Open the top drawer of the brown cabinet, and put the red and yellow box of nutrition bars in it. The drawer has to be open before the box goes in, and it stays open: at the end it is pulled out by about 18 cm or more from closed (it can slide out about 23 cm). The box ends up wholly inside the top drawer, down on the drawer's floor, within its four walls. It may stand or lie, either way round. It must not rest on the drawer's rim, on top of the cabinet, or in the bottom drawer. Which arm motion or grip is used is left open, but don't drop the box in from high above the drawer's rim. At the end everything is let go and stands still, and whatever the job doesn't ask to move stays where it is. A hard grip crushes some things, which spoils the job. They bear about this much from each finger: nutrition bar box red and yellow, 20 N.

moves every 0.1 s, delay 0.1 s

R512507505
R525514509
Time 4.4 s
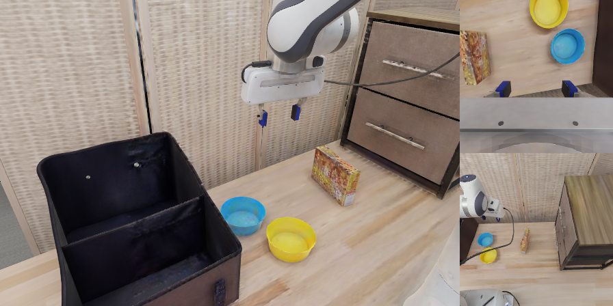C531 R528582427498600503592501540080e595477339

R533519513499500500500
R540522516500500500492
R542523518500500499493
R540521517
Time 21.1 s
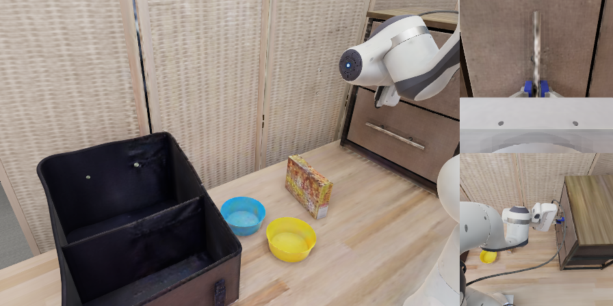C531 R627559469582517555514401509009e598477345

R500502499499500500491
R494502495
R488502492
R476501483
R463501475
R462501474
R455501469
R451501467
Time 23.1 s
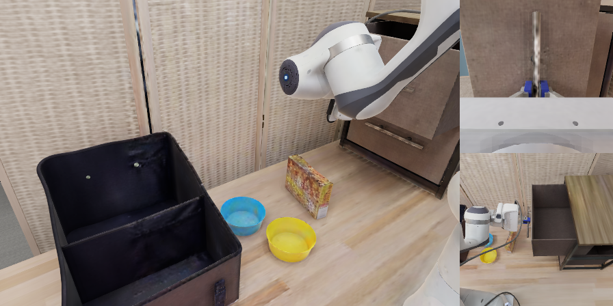C531 R588559444582517554515401509009e595477334

R480501483
R481501484
R481501484
R481501484
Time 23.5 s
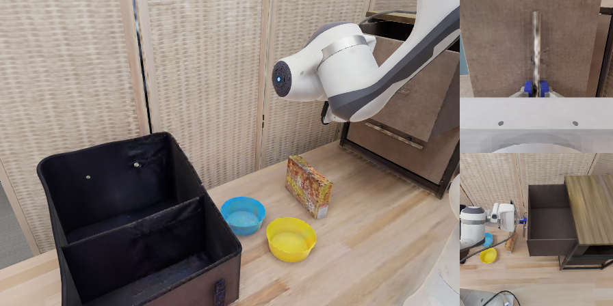C531 R585559442582517555515401509009e594477333

R482501484
R483501485
R483501485
R485501487499500500531
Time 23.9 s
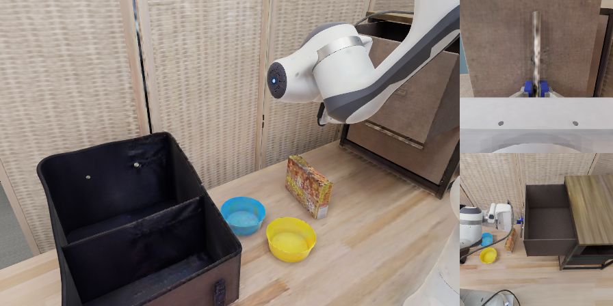C531 R582559440582517555514401509009e594477333

R488501488499500500531
R491501489499501500523
R498501491499502500505
R501500492499503500500
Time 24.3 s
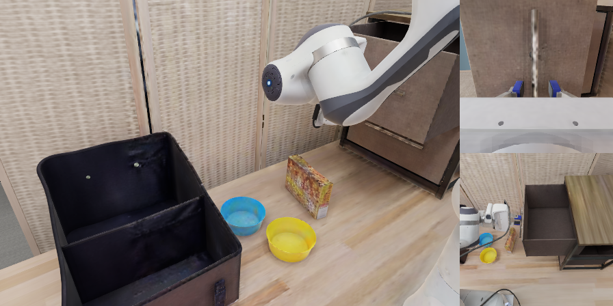C531 R579559439580517557514401509039e594477333

R502500492499503500500
R502500492499503500500
R502500492499503500500
R502500492499503500500
R502500492499503500500
R501499493
R502498494
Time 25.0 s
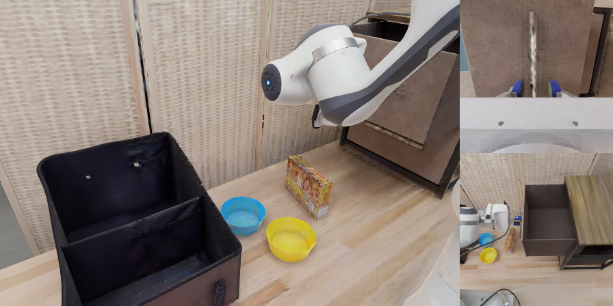C531 R579560438581518556515402510039e594477333

R502498496
R503498497
R503497498
R503497498
R503497498
R503497498
R503497498
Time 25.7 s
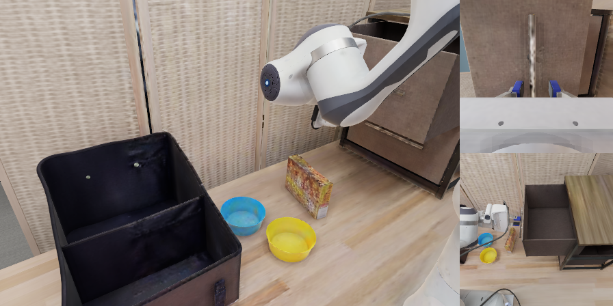C531 R579560437581518556515402510039e594477333

R502498498
R501498498
hold
hold
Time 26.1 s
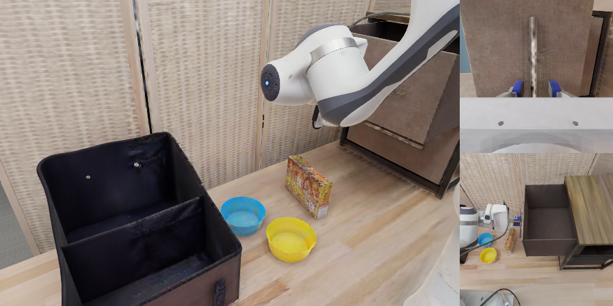C531 R579560437582517555515402509039e594477333

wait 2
R490499493499500500507
R479499486499500500507
R473502484497500507500
R471506484494500514500
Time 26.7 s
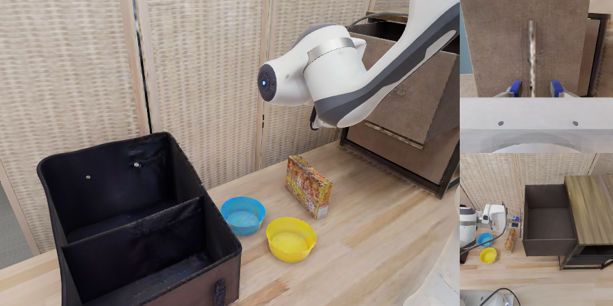C531 R575560434582520554517402511045e594477332

R476514489492500520500
R480521494490499524500
R484528499489498525500
R487532501489498526500
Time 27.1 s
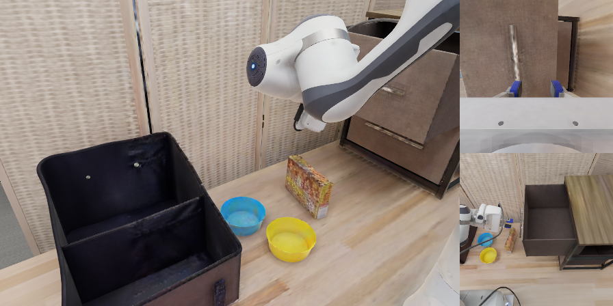C531 R569565430578537551534407517045e595477331

R488536501490498526506
R489538499490498526506
R489539497490498525505
R489539496490498525500
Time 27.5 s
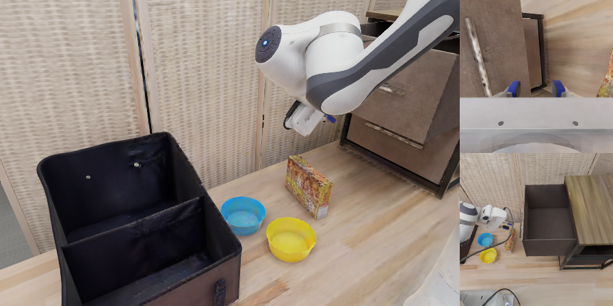C531 R564577431563564544559424526051e598477331

R489539496490498525500
R489539496490498526500
R490539497490498526500
R490540497490499526500
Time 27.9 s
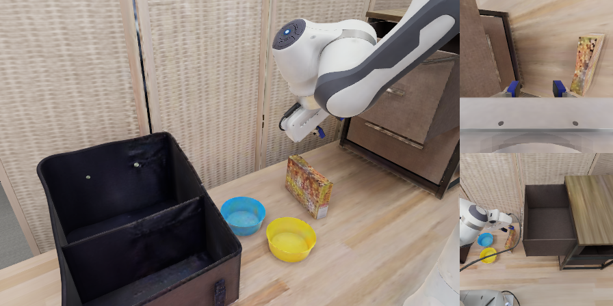C531 R560588430543582537576445533052e599477333

R490541498490499525505
R489542498490499525505
R492531499493499517500
R493529499493498516500
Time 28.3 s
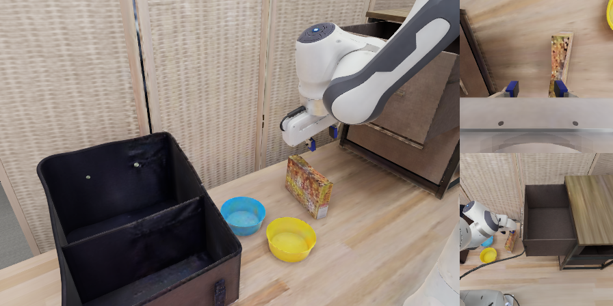C531 R557599429522594528587468537056e599477337

R492527499494498515500
R492526499494498516500
R495520499496498511500
R495518499497498509500
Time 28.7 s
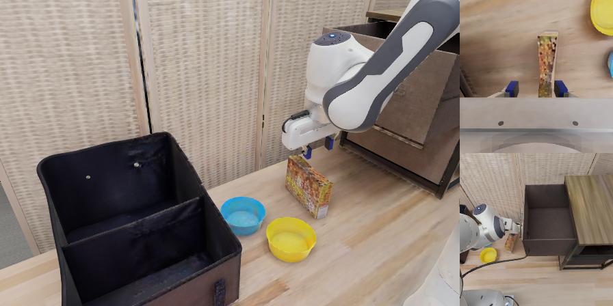C531 R556605429509597521591484538056e597477342

R495516499498499509500
R495515498498499509500
R496514498498499508500
R497513499499498507500
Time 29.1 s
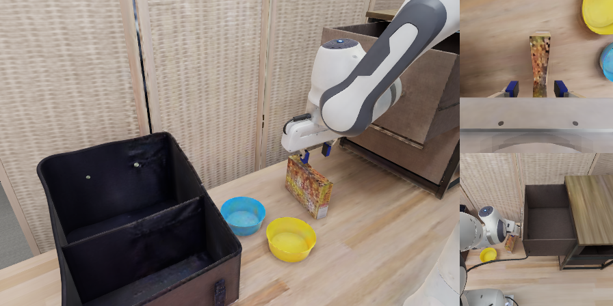C531 R554609428501598518592492538056e596478345

R497513499499498507500
R497513500499498507500
R499511500500499505500
R500508501501499503500
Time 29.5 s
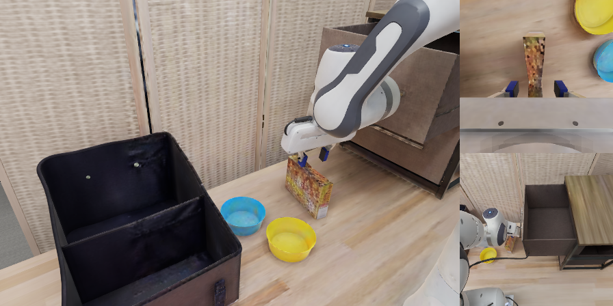C531 R553612428494599515592499539056e594478348

R502505501
R502503501
R502502501
R502502501
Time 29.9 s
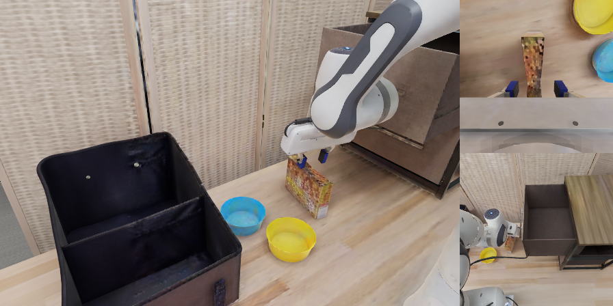C531 R552612428494599515592500539056e593478349

R502502501
R502502500
R502502499
hold
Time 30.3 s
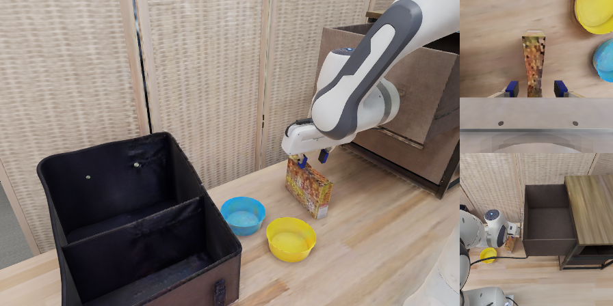C531 R553613428493598516592500539056e593478349

hold
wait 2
R499515503
R498530505
R498530505
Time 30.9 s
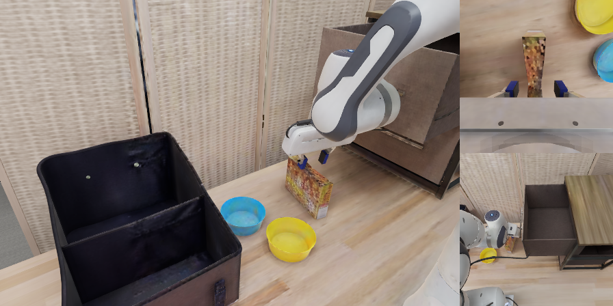C531 R553614429491598517592501539056e591479351

R497533505499499498495
R495531507499499498495
R493525509500499499495
R493521509500499499495
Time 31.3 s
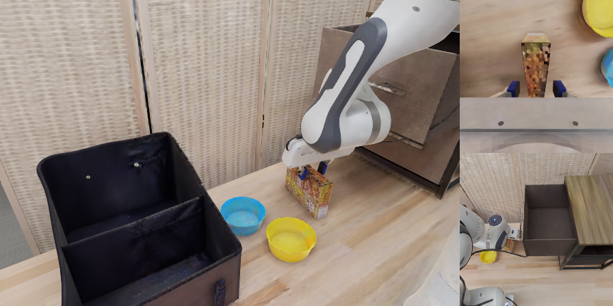C531 R553623428493598516592500539051e584481357

R495514509500500500495
R496507508500500500495
R497502507500500500495
R497500506500500500495
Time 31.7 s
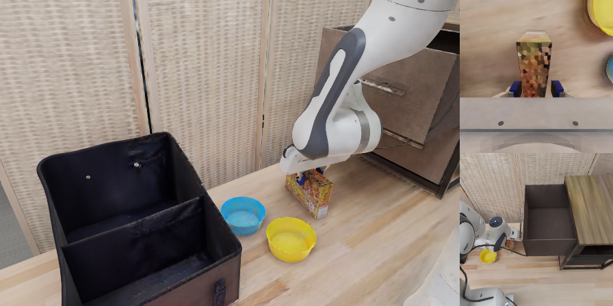C531 R553627429493598516592500540044e580483361

R496499506500500500495
R497499505500500500495
R497499505500500500495
R497500505500500500495
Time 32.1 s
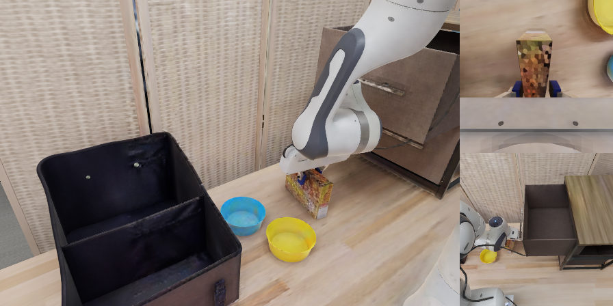C531 R553627429493598516592500540038e580483361

R497500505500500500495
R497500505500500500495
R497500505500500500495
R497500505500500500495
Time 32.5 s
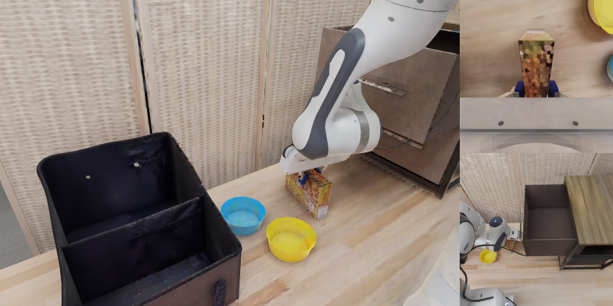C531 R553627429493598517592500540032e580484361

R497500504499500500495
R498500503
hold
hold
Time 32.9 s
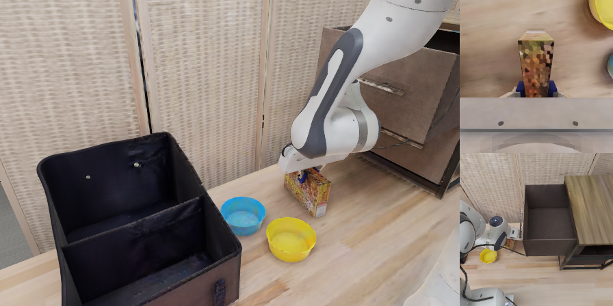C531 R552627431493598517592500540030e580484362

hold
R499488498499501500495
R499477498499502500508
R499459497499506501500
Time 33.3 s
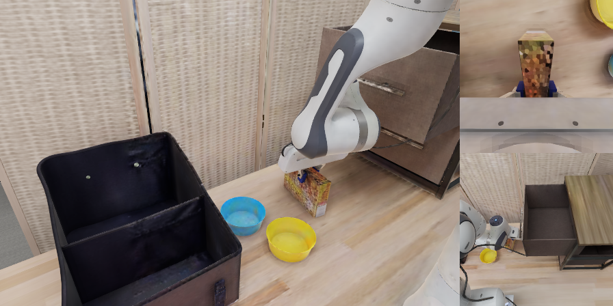C531 R552626432494598517592498540029e582483360

R497443494499509502500
R496428490499512502500
R495419488499514503500
R496415486500516503500
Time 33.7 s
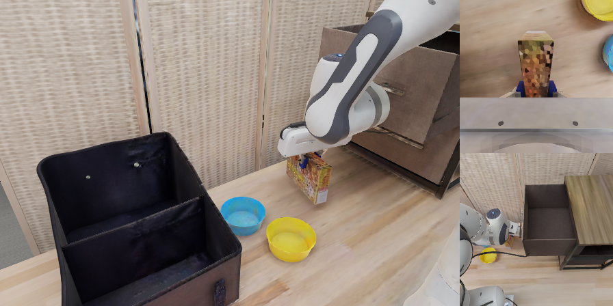C531 R552611433497599517595498532029e592479350

R498414486500517503500
R500415486500517502500
R500417487500516501500
R500441488500511501500
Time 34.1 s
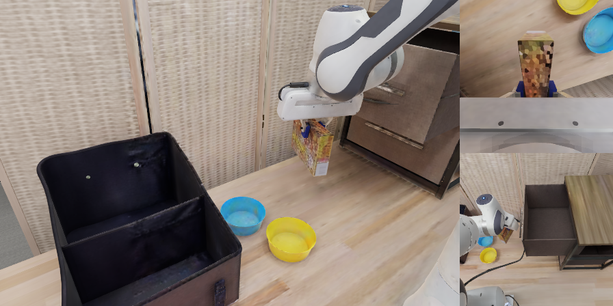C531 R551587432498598517599500516029e606477335

R500466490500507501500
R500488491499504500500
R500499492
R499502493
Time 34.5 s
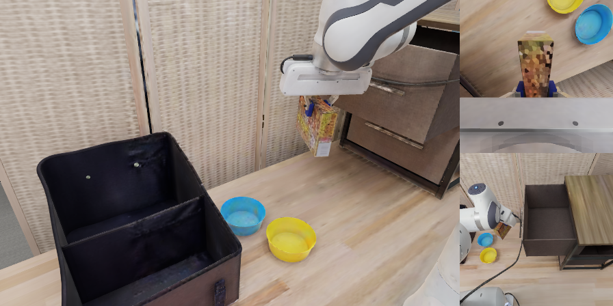C531 R551578431497598518599500511029e612478328

R498501493
R498501494
R498501494
R498501494
R498501494
R498501494
R498501495
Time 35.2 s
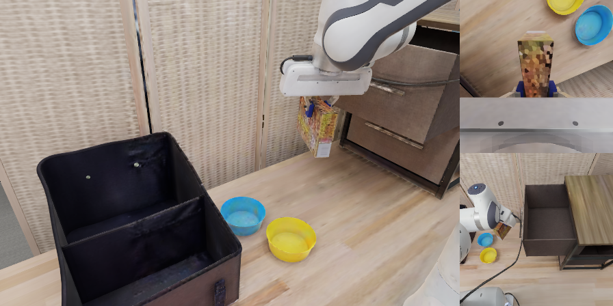C531 R551578430498598518599500510029e612478328

R499500496
R499500497
R500500498
R500500498
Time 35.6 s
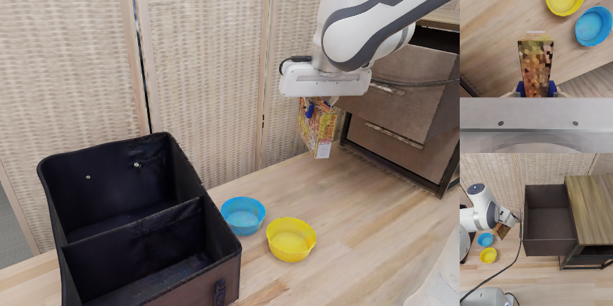C531 R551578429499599517600500510029e612478327

R500500498
R500500498
R500500498
R500500498
R500500498
R499500498
R499500498
R501476498500505501500
R502453499500511501500
R502430500501515501500
R502417501502517501500
R503415501501518501500
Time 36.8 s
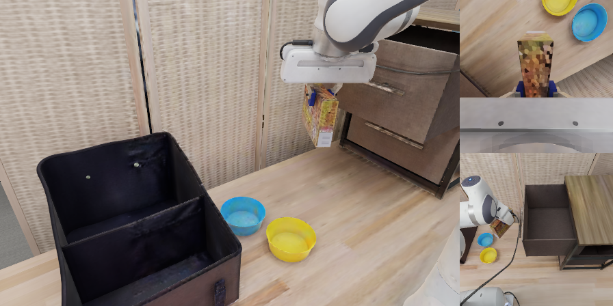C531 R552564429502598518600499497030e615480323

R503417501500518501500
R502420502499519502500
R500422503499519502500
R500425505498518502500
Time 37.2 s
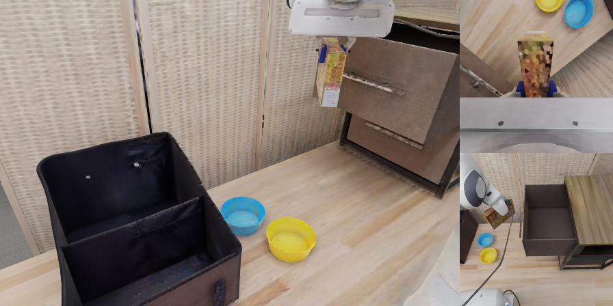C531 R555539428505598519598499478030e617481317

R501427507498518502500
R506434511498518502500
R510441516498518502500
R517452523497518501500
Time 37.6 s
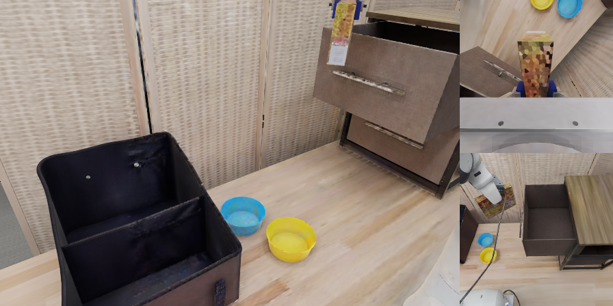C531 R559517428508598519592500460030e615481316

R521459529497518501500
R525470533497516501500
R528478536497515501500
R526485534497512501500
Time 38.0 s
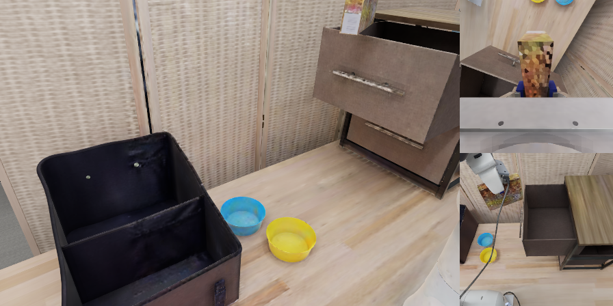C531 R569506434511598517583501444030e611480319

R528491534497511501500
R530494534498511501500
R533495535498511500500
R523497529498508500500
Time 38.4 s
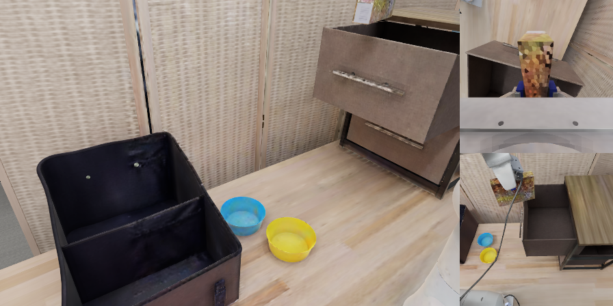C531 R580504441511598514575501434030e609478323

R524497529499508500500
R527497531499508500500
R533497534499509499500
R526498529499507499500
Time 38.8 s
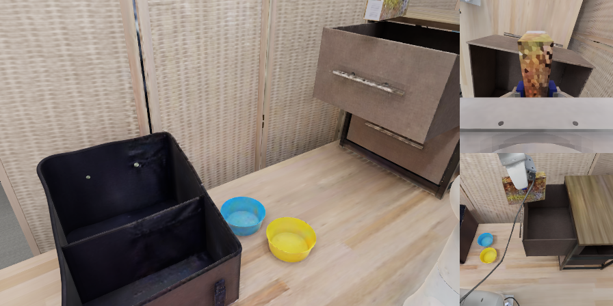C531 R589504447512598513569501427030e607478327

R527502531499507499500
R528505532499508500500
R528506532499508500500
R528515532500508500500
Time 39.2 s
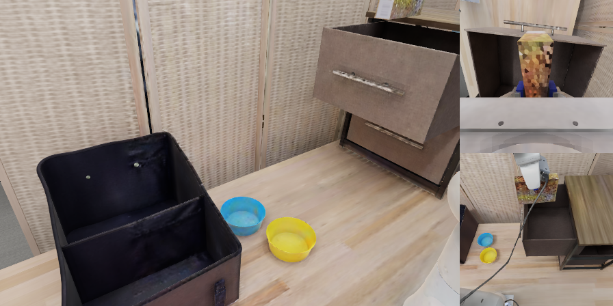C531 R598505452514598511562500421030e606477331

R526523533500507500500
R517521529501505500500
R512530526501503500500
R508538522502502500500
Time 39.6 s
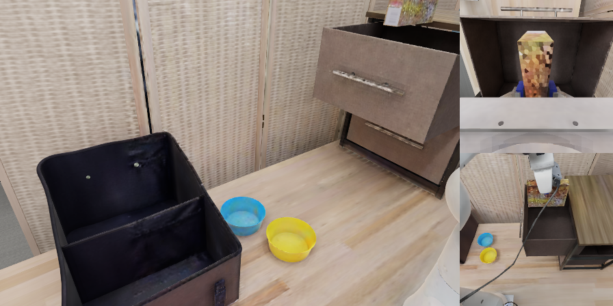C531 R606510457515599508556498417030e605477335

R505540519
R503546514
R501549511
R500552509
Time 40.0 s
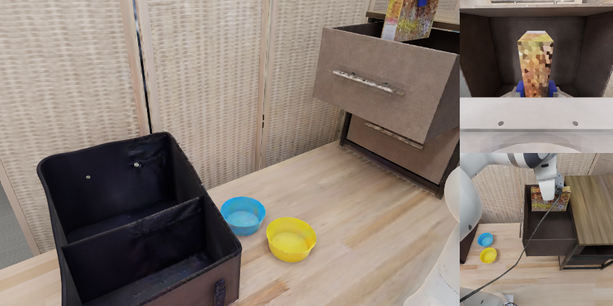C531 R607522460516599507555497416030e605477336

R500541507
R500541506
R500542506503500501500
R500548506503500501500
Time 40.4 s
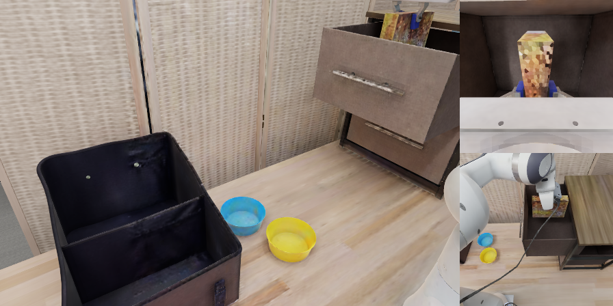C531 R607534460516599507554497416030e605477336

R500539505503499501500
R500541505503499501500
R500543506503499500500
R501549506503499500500
